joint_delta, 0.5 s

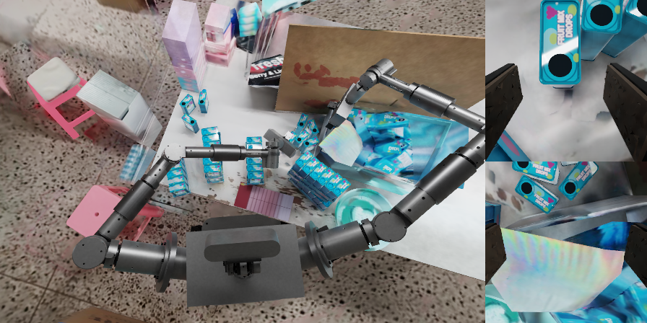R joints 2 23 -8 -95 112 66 -19, 479 -427 287, 3 5 -100, 80 -60 0, 78. L joints -5 114 -1 -51 -70 48 -55, 447 -243 131, 33 -35 -88, -72 -70 0, 53. Camera -4 -3 1340, 29 -2 -96, -8 -100 0

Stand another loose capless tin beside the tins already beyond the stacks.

R501500501502499500498500 L511513506532493487520499
